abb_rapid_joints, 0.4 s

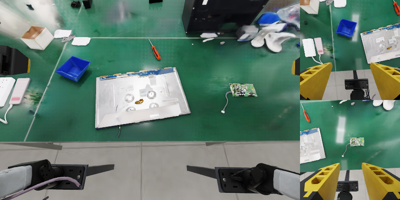R joints -13 77 94 -82 -6 -11, 277 -400 288, 43 0 -90, -2 -100 -1, 48. L joints 9 77 94 -83 5 12, 276 381 290, 43 -1 -90, -6 -100 -2, 87. Camera 58 6 541, 44 1 -90, 2 -100 0
T_ROB_R: MoveAbsJ [-13.4,77.5,93.9,-81.7,-5.5,-11.0], vmax, fine, tool0;
T_ROB_R: g_MoveTo 48.3;
T_ROB_L: MoveAbsJ [8.9,76.9,94.2,-82.6,4.8,11.7], vmax, fine, tool0;
T_ROB_L: g_MoveTo 87.1;

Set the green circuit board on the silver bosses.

T_ROB_R: MoveAbsJ [-16.4,82.7,86.4,-74.4,-5.4,-15.0], vmax, fine, tool0;
T_ROB_R: g_MoveTo 41.9;
T_ROB_L: MoveAbsJ [-3.2,76.4,86.4,-77.8,1.1,11.1], vmax, fine, tool0;
T_ROB_L: g_MoveTo 74.7;
